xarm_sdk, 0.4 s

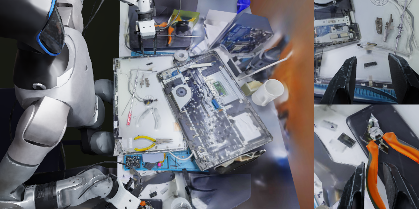R 150 -321 23, 53 -34 -77, -55 -83 -1, 19. L 212 171 81, 6 -69 -72, -100 -9 1, 34. Camera 222 -244 712, 2 32 -95, 100 -5 0
right.set_servo_cartesian([150.3, -320.5, 23.0, -179.4, -39.3, -34.0])
right.set_gripper_position(197)
left.set_servo_cartesian([212.5, 171.2, 81.3, 179.5, -43.9, -84.3])
left.set_gripper_position(351)

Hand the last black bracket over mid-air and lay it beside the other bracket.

right.set_servo_cartesian([150.1, -324.0, 23.6, -180.0, -39.2, -33.5])
right.set_gripper_position(292)
left.set_servo_cartesian([212.5, 171.2, 81.2, 179.5, -44.0, -84.4])
left.set_gripper_position(346)
